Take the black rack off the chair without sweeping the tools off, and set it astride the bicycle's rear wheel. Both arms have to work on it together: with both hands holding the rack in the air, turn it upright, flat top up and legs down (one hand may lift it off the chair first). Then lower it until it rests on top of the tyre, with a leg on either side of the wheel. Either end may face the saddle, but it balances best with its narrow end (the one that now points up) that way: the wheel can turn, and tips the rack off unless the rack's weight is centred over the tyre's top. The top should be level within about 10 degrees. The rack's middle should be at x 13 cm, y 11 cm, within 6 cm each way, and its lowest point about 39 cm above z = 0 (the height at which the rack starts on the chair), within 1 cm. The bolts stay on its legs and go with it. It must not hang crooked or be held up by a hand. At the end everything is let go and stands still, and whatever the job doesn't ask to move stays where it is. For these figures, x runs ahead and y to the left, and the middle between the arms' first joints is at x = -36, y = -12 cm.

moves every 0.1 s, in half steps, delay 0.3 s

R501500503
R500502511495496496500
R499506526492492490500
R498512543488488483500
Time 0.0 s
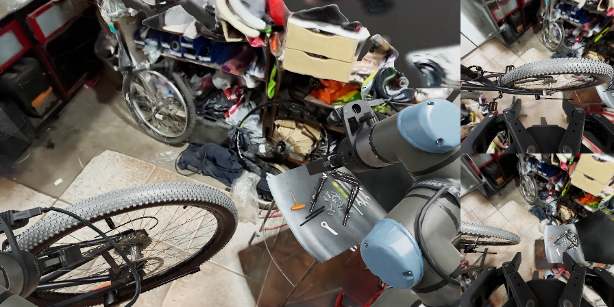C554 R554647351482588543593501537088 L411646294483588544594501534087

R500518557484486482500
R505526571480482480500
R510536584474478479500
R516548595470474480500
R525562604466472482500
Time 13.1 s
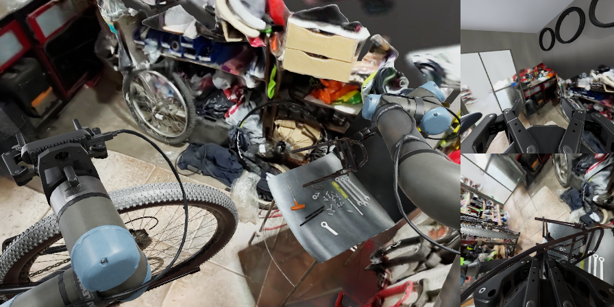C554 R601714415434575495561557555010 L417601343444501583582516555087

L583458483548514495500
L580466475547514493500
L575472466545516492500
L570478462544516491500
L565482459542516490500
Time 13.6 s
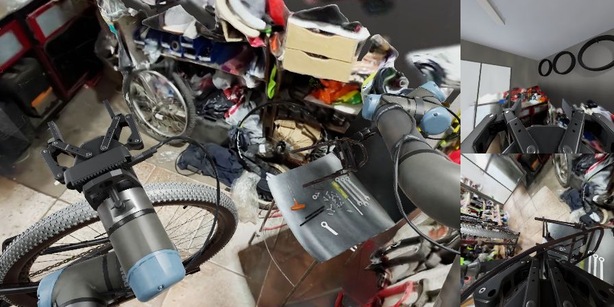C554 R601714415434575495561557555010 L436590341452469582587492548087

L558488458537514491500
L549494461533514491500
L541498464527512493500
L531500470523510493500
L523500478516508494500
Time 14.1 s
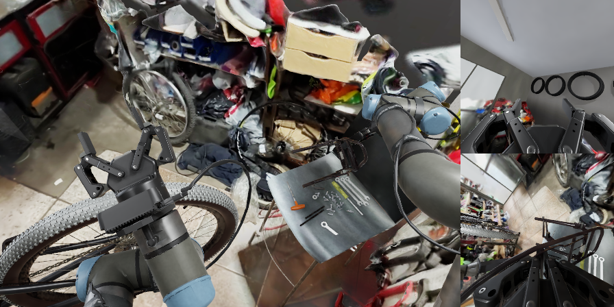C554 R601714415434575495561557555010 L450586331458447574591473532087

L513500486508504497500
L507500494
hold
hold
hold
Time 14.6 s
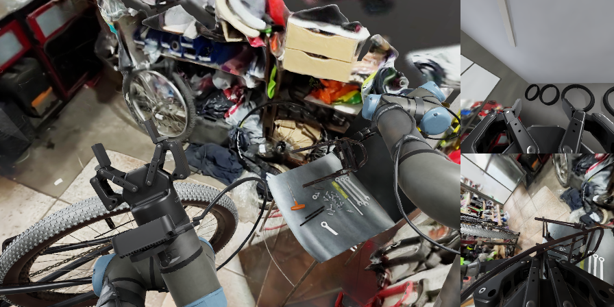C554 R601714415434575495561557555010 L455585327460440569591466524087

hold
R491494505
R468478516499500497491
R435454532496500494491
R396426545495498491491
R361400551496498489491
R326378550496498489491
R297360542497500488491
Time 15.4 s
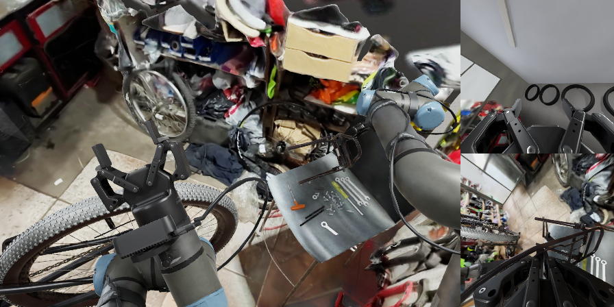C554 R591708420436577493562557554010 L455586327460440569591466524087

R268340527497500488491
R247326502499500488491
R337384492501500494491
R331378472500500496491
R306358449500502496491
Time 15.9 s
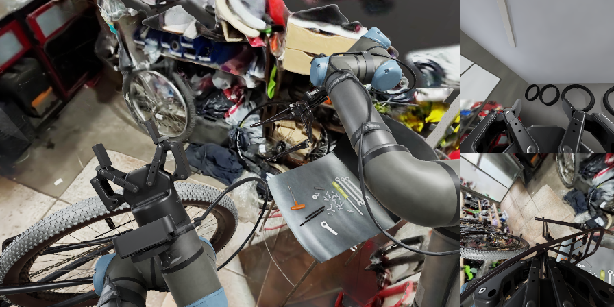C554 R544676429444582490567552553010 L455585327460440569591466524087

R324370453
R334370431502502496491
R323356402499504497491
R338368411
R362376398
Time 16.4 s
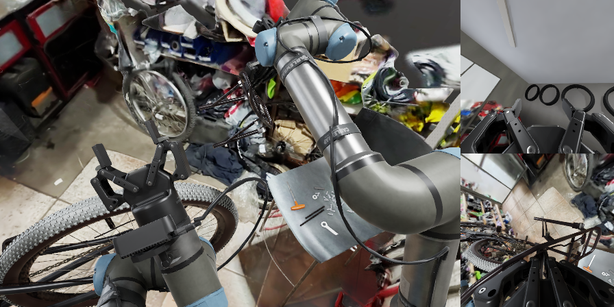C554 R508651421446584490569550552010 L455585327460440569591466524087

R360368377499502502491
R373382388
R398392386498504504491
R405388371498504504491
R381354325497502507491
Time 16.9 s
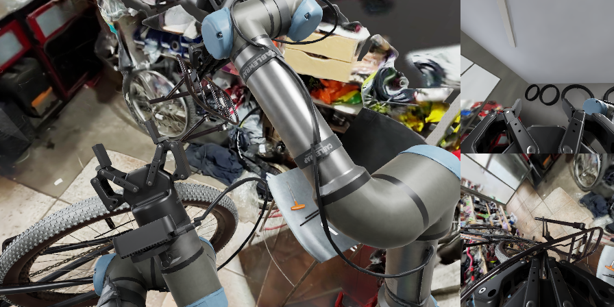C554 R469618394445583491570552550010 L455585327460440569591466524087

R415376347497502507491
R438402371496502505491
R461426403497502503491
R480454438
R492480474
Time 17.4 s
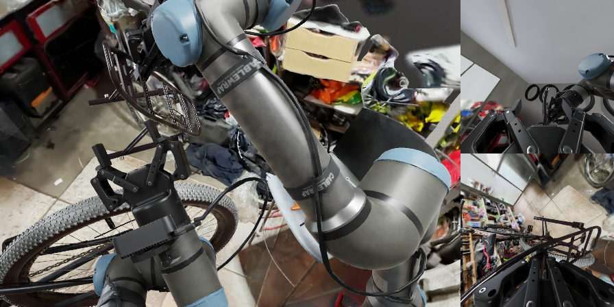C554 R449594364442581489569556546010 L455585327460440569591466524087

R499496493
R502494496
hold
R501496498
R501496498
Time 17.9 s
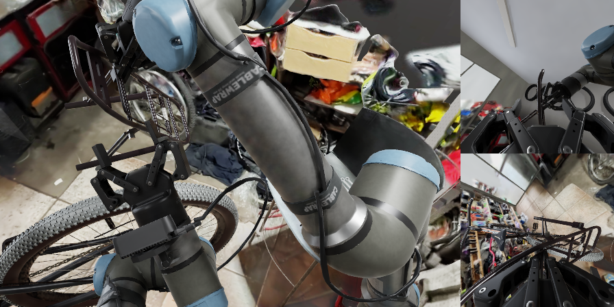C554 R447588356442580489569556546010 L455585327460440569591466524087

hold
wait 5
L494494508502500501460
L490488517501500503460
L488488517501500503460
L490488517499500502465
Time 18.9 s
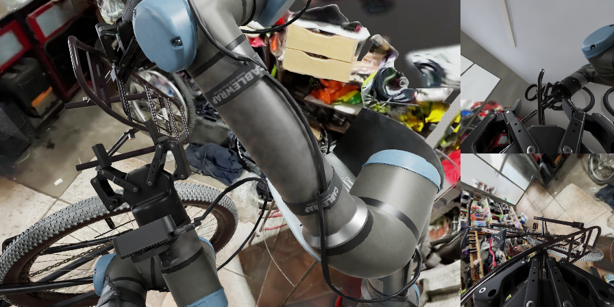C554 R447588356442580489569556546010 L455585327460440569591466523087

L489486519501500503482
L490486517501500503489
L488486517
L488484517
L491486516
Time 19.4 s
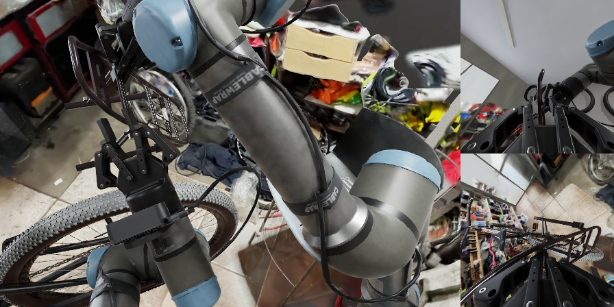C554 R447588356442580489569556546010 L452582331461438569592468523036

L491488516
L489486519
L490486517
L496494509
hold
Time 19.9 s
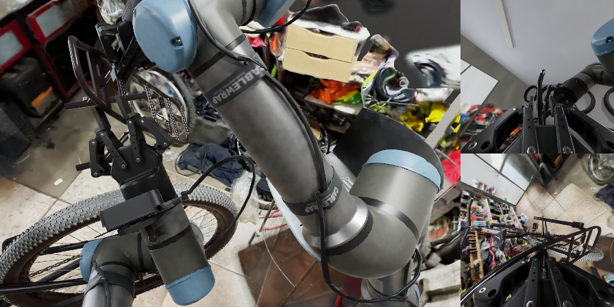C554 R447588356442580489569556546010 L450579335461438568592468523036

hold
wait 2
L498500499500500500463
L498500499500500500463
L498500499500500500464
L500500500498500499480
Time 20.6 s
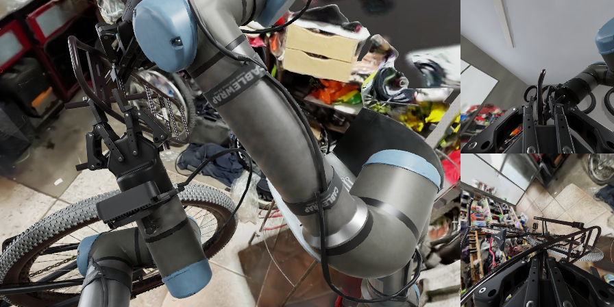C554 R447588356442580489569556546010 L450578336461438569592468523036

R493508492 L492504494495500491489
R487516485501502498491 L483510488491500485489
R486520483 L481512485492500483489
R486518483500502496491 L481512485492502483490
R486520483500502496491 L479512484493502481490
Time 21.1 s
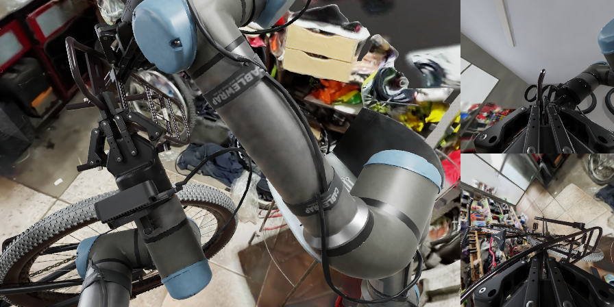C554 R446589355442580489569556546010 L448579335459442570590465524011

R484520482499502493491 L479512484492500483490
R486522483 L479512484492500483490
R484522482500502496491 L476512485490500482490
R484524482500502496491 L478514486491500481490
R486520483501502494490 L479512484492500483490
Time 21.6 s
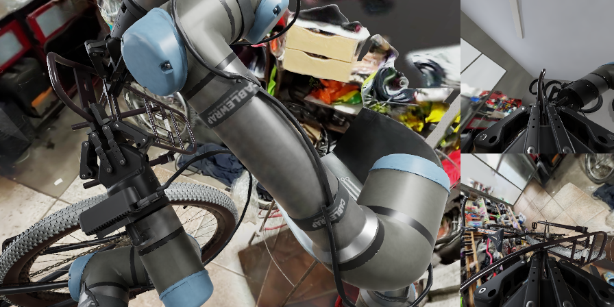C554 R443592351444582490572554545010 L444581332452452574585455526011

R486522483501502494490 L479514484493502481490
R484524482 L476516485493502481490
R483524484500502496490 L476516485495500482490
R483524484 L476518485494500484490
R483524484498502495490 L476518485494500484490
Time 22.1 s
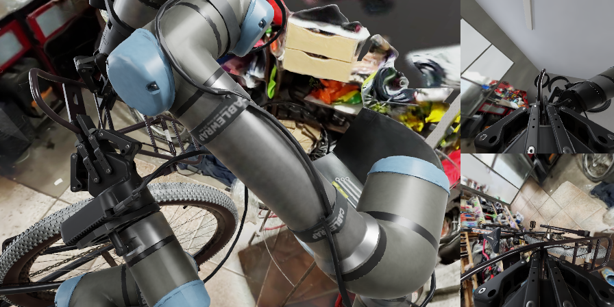C554 R439597347447584492574551544011 L439585328447465577578444529011

R487522490 L481514489495500487490
R489518491500502496490 L483514490499500488490
R487522490 L480518491499502487490
R484524486501502494490 L475520487498502484490
R484522486 L477518487498500486490
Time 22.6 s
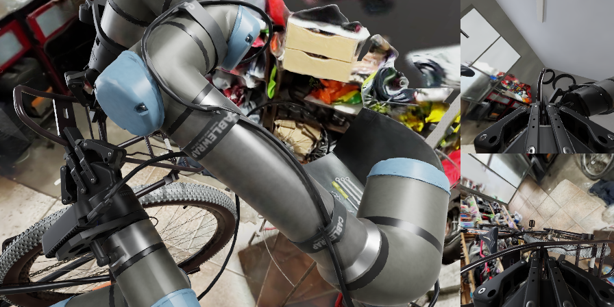C554 R436601344449586492576549543011 L434589325443474578571437531011

R483522488 L477518487499500487490
R482526492500502496490 L478522490501500487490
R483524490 L476522489501500487490
R484524491500502496490 L478522490501500487490
R485524493 L480520491500500489490
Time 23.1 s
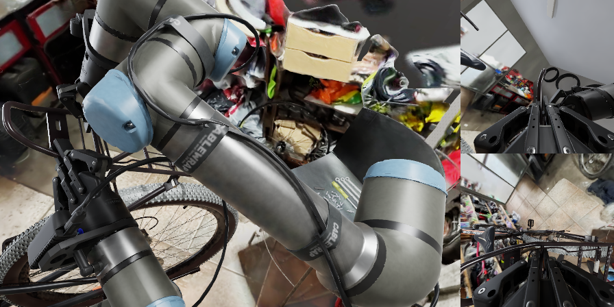C554 R432606341451587493578547542012 L429593323442481579564429530011

R485522493500502496490 L480520491502500490490
R483524494 L479522493502500490490
R481524494501502494490 L477524492503500488490
R483526494 L477526492503500488490
R481526494 L477526492505500489490
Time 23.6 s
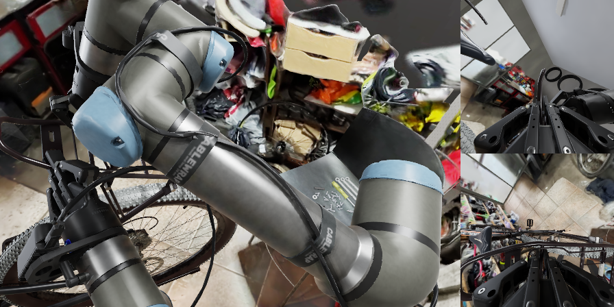C554 R429610339453588494579545541012 L425598321440485579558424529011

R481526494500502496490 L477526492505500489490
R481524494 L478524490505500489490
R481526494 L477524492503500488490
R483526494500500496490 L479524493505500489490
R483526494 L479524493505500489490
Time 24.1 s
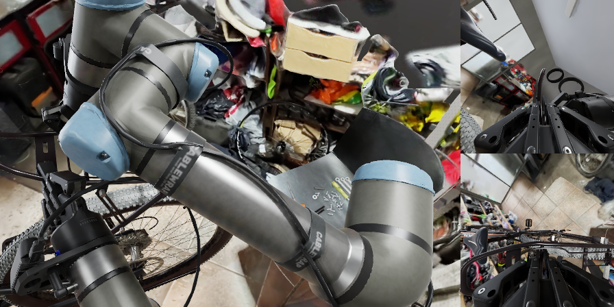C554 R425614337456589495581543540011 L420603319439488578551418526011

R489520495 L485516493502500495490
R487518494499502497490 L485516493502500495490
R486522496500502496490 L483520494503500493490
R481526494500502496490 L479526493505500489490
R481526494500502496490 L479526493503500488490
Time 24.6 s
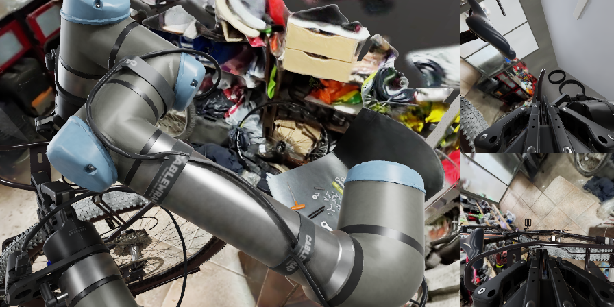C554 R422617336457590495582541540011 L416608317439490578545414524011

R481526494498502495490 L479526493503500488490
R481528494 L479526493505500489490
R483526494500500496490 L479526493505500489490
R481526494500502496490 L480524491505500489490
R481526494501502494490 L479526493505500489490
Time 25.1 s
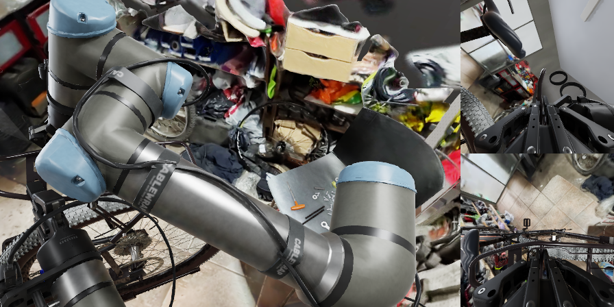C554 R418622335459591496584539538011 L411614316438492578538410521011

R481526494 L479526493505500489490
R483526494 L479526493505502489490
R482526492500502496490 L479526493505502489490
R483528494 L479528493505502489490
R483526494501502494490 L481526494505500489490
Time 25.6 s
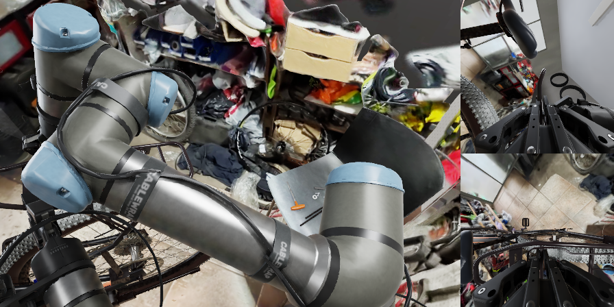C554 R414626333461592497585537538011 L407619314438494578530406517011

R483526494 L479526493505500489490
R483526494500502496490 L482526492505500489490
R483528494 L481528494505500489490
R483530494498502495490 L481530494505500489490
R483528494 L481528494504500491490
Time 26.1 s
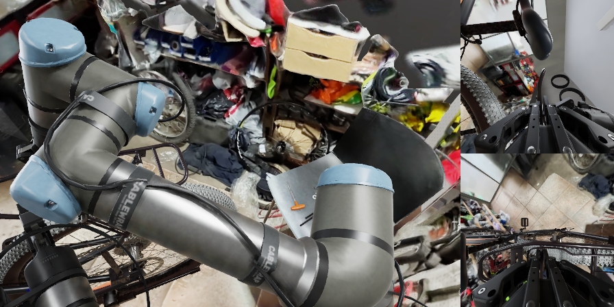C554 R410630332464593497586535537011 L403625312438496579522403513011

R483528494501500494490 L481528494504502491490
R485528495 L483528494504502491490
R485530495500502496490 L485530495504500491490
R486530496 L486530496504500491490
R486532496500502496490 L485530495504500491490
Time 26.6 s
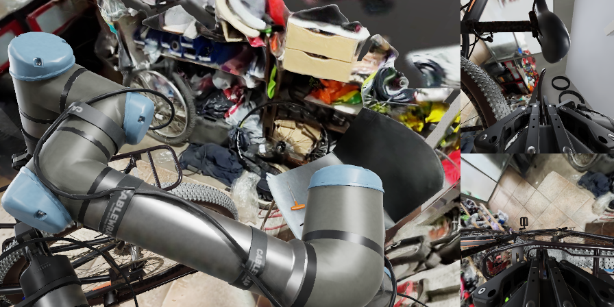C554 R406635330466594498587532537011 L399631311439498579515402509011

R487530494 L485528495504502491490
R489530495 L489528495503500493490
R491530496499502497490 L491528496502500495490
R493530497 L493528497502500495490
R494528499 L492524499
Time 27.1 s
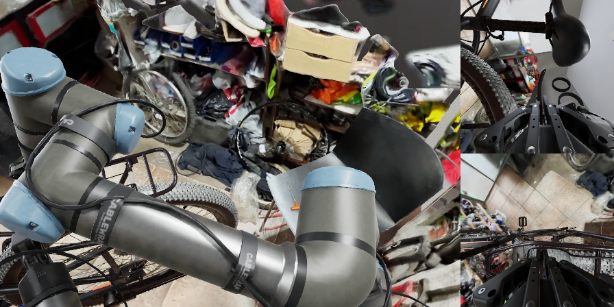C554 R404640329468595498588531536011 L396638310439500579509401506011

R494526499500500496490 L494522499502502495490
R496522500 L496518500
R496520498 L496516498
R498520499 L498516499501500498490
R498518499 L498514499
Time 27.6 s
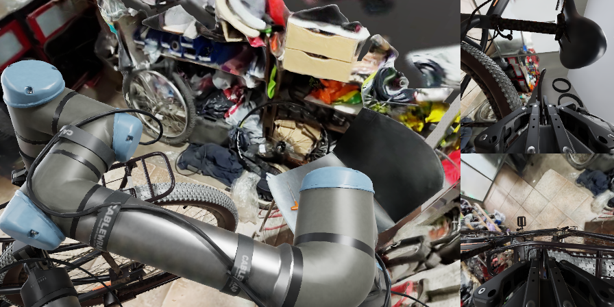C554 R402645329469595498589529535010 L394643309439500579505400504011

R500516500 L500514500
R500514500 L500512500
R500512500 L500510500503500499490
R500510500 L500510500
R500510500 L500510500
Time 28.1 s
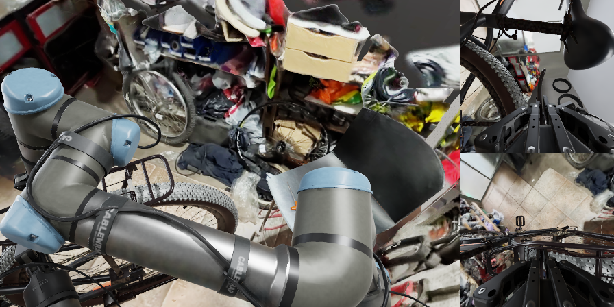C554 R402649328470595498589529535010 L394646309439501579505400504011

R500510500 L500508500
R500508500 L497506501
R500508500 L498506499
R500508500 L500508500
R501508498 L500508500
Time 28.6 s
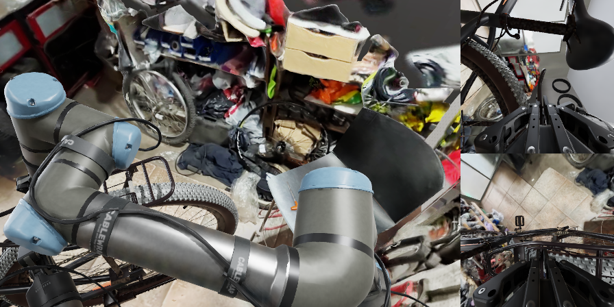C554 R402650328470595498589529535010 L394648309439500579504400503011

R500508500 L499506502
R500508500 L500506500
R500508500 L500506500501500498490
R501508498 L500506500
R500506500 L500506500
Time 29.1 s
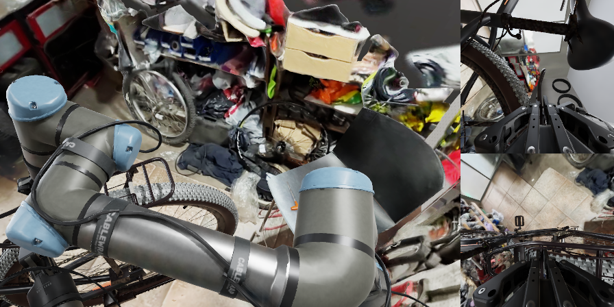C554 R402652328470595498589529535010 L394649309439500579504400503011

R502508501 L500506500
R502508501 L500508500
R500506500 L499506502
hold
hold
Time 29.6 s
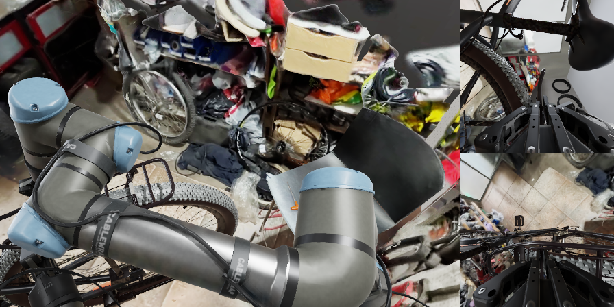C554 R402653328470595498589529535010 L394650309439500579504400503011

hold
hold
R503502499501500498514 L500500500501502498524
R501502498501500498513 L500500500501502498524
R501500498500500500513 L500500500500500500524
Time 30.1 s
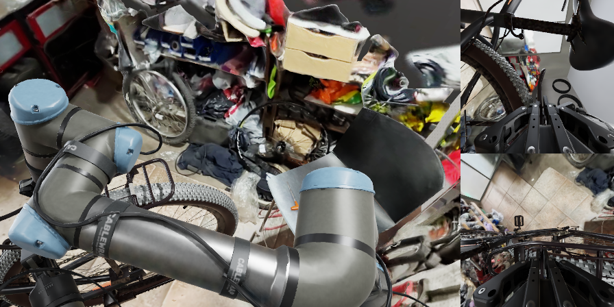C554 R402653328470595498589529535010 L394651309439500579504400503010

R500502500500500500505 L501500498500498500515
R504492502 L506498492497496501500
R509480504 L509500484496494498500
R509476504 L511500485496494500500
R510476502 L511502485496492498500
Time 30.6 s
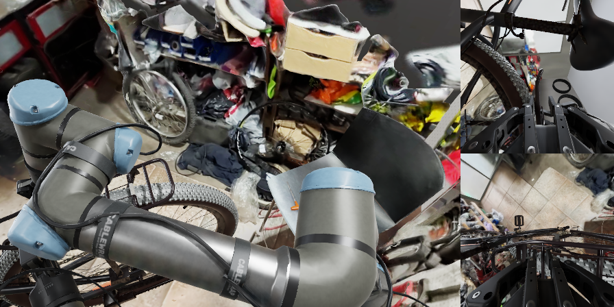C554 R402653328470595498589529535024 L394651309439500579503400503034

R508472501 L511500485496492498500
R508472501 L511500485496492498500
R508474501 L511502485496492498500
R510474502 L514502484496492500500
R510474502 L514502484496492500500
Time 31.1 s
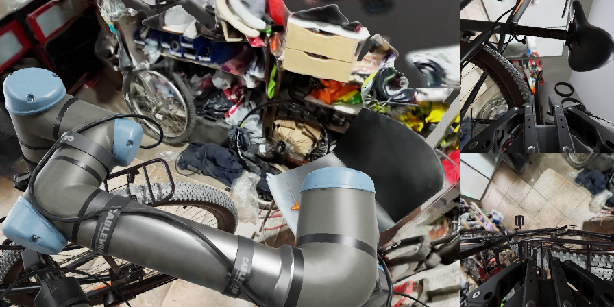C554 R404646328470595498589528535024 L396650305434503575502400506034

R512476503 L511498485497494501500
R512480503 L510498487498494499500
R512480503 L508496488498494499500
R510484502 L507498490496494498500
R513486501 L506496492
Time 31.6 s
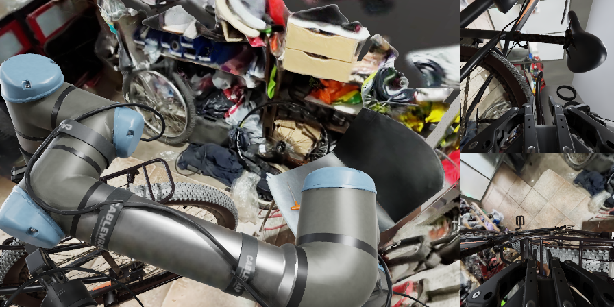C554 R406641328470595498589528535024 L399650302430505571501400509034

R512488503 L508494493498496499500
R512488503 L505492494
R510492502 L505494494498496499500
R510492502 L503494493
R510492502 L504494495
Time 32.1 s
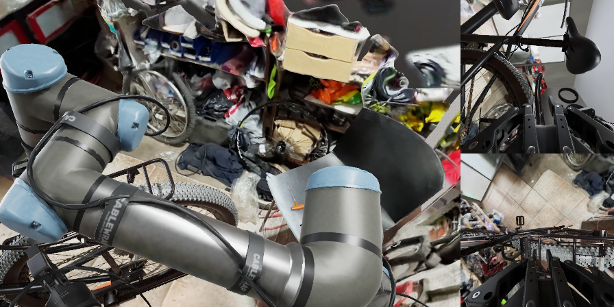C554 R408638329470595498589528535024 L400650300427507568500401510034

R507496503 L502494496
R508496501 L502496496500498500500
R507496503 L502496496
R508496501 L503496497498498499500
R507496503 L503494497
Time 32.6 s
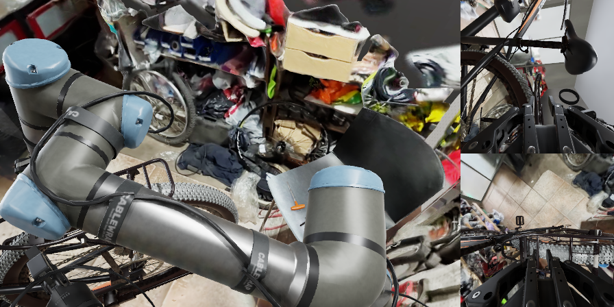C554 R410637329470595498589528535024 L401649299427508567499401511034

R506496501 L503496497
R505498502 L502496496499498502500
R505496502 L501496498
R505498502 L501496498
R506496501 L501496498
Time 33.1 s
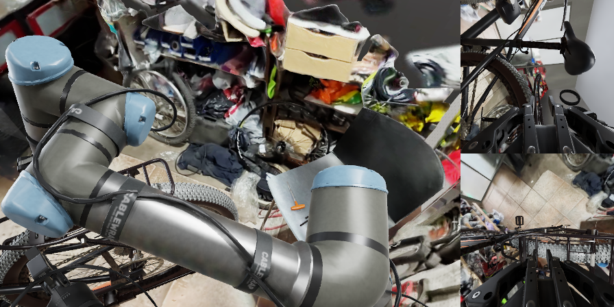C554 R411635329470595498589529535024 L402648298426509567499401512034

R506496501 L502498496500498500500
R506498501 L502496496
R505500502 L501496498
R505498502 L501496498
R505498502 L503498499498498499500
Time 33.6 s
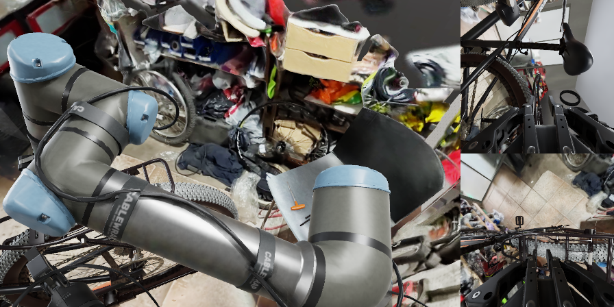C554 R412635330470595499589529535024 L402648297425509565499401512034

R504498502 L501498498
hold
hold
hold
hold
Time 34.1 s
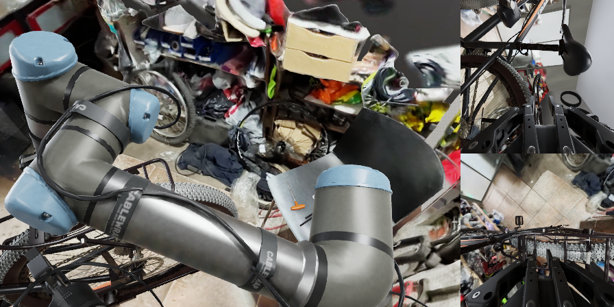C554 R413634330470595498589528535024 L402647297424509565499401513034

hold
hold
hold
hold
hold
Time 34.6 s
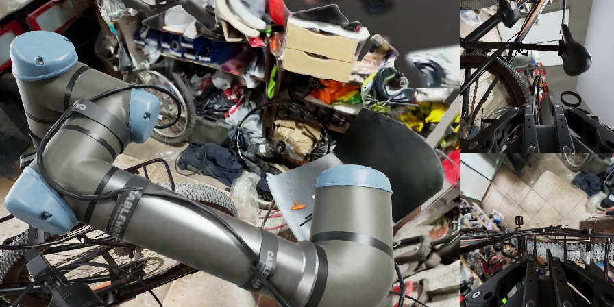C554 R413634330470595498589528535024 L402647297424509565499401513034

hold
hold
hold
hold
hold
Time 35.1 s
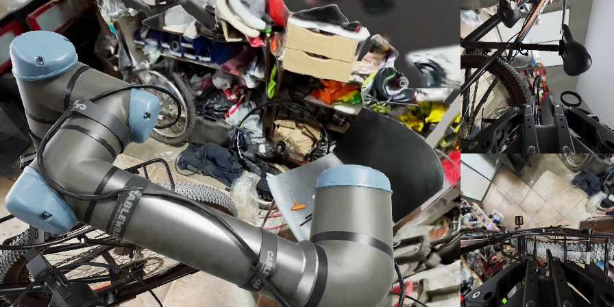C554 R413634330470595498589528535024 L402647297424510565499401513034

hold
hold
hold
hold
hold
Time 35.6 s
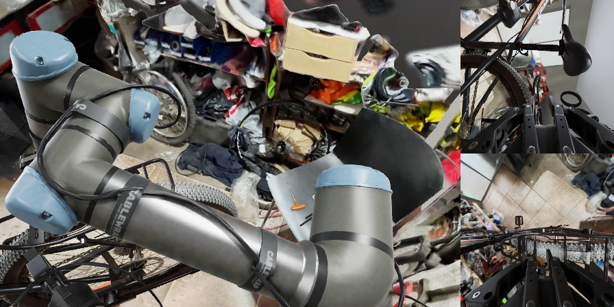C554 R413634330470595498589528535024 L402647297424509565499401513034

done
